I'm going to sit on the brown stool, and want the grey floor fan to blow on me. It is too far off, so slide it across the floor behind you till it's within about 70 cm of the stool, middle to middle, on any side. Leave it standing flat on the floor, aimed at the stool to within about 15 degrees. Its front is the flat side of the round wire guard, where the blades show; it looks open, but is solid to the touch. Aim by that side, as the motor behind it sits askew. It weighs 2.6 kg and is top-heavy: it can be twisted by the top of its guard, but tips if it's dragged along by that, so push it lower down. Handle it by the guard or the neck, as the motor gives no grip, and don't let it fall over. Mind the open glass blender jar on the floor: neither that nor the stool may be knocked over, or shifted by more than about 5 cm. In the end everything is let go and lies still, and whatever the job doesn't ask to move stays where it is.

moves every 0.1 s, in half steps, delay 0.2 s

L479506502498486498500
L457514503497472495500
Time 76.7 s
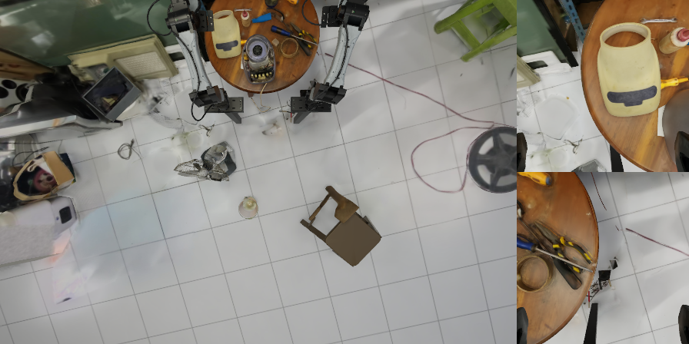C595 R568755381500590544600500500098 L431754379499589546600501499098

L416528501494444489500
L389540499491424484500
L372550490491410482500
L369552481491406482500
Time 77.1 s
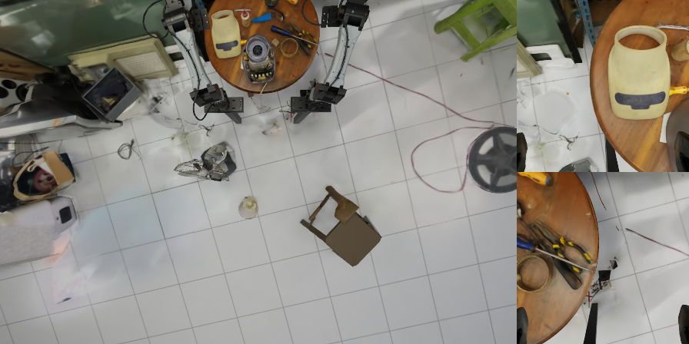C595 R568755381500590544600500500098 L422755379495590544599498515098

L372552467493404483500
L371550459495402485500
L374552445497400485500
L377554436497400485500
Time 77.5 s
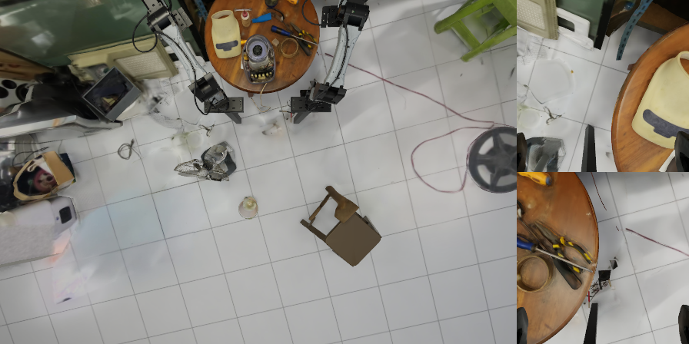C595 R568755381500590544600500500098 L401763376484593534580492559098

L382554422496400487500
L387556413498400487500
L395556402498400487500
L401558393498400487500
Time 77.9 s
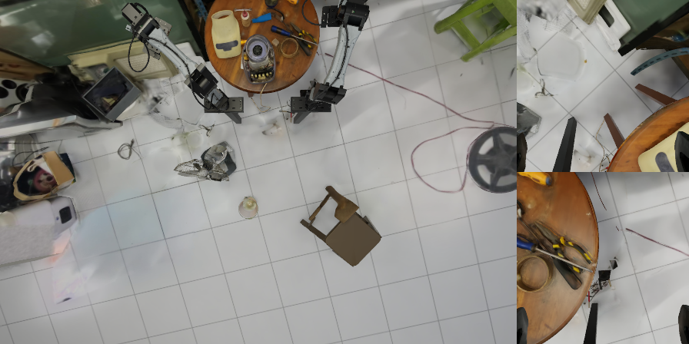C595 R568755381500590544600500500098 L381771365477595522540488591098

L411558385498400489500
L420560376498400489500
L434560368498400489500
L441560362497400491500
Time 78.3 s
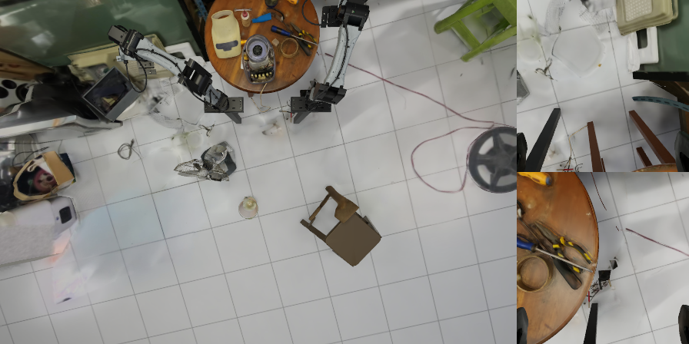C595 R568755381500590544600500500098 L364779348474596509489487599098

L454560356495400491500
L465562354495400491500
L480562348495400491500
L491564346495400491500
